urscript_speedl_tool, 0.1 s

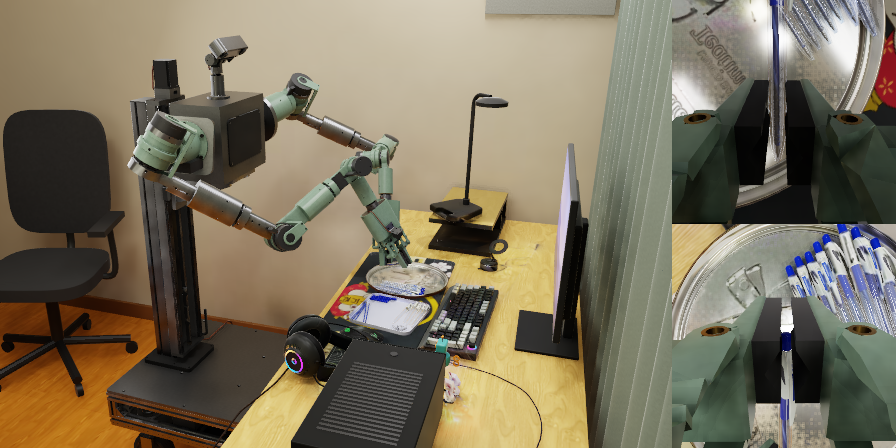R 209 766 1773, 51 86 -7, -68 35 -65, 4. L 158 803 1859, 0 90 -44, -85 -24 -47, 8. Camera 859, 0 34 94, 100 0 0

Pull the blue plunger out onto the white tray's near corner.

speedl(in_tool([-0.001, -0.004, 0.003, 0.00, 0.00, 0.00]), a=5) # right
rq_move(255) # right
speedl(in_tool([0.000, 0.000, 0.000, 0.00, 0.00, 0.00]), a=5) # left
rq_move(255) # left
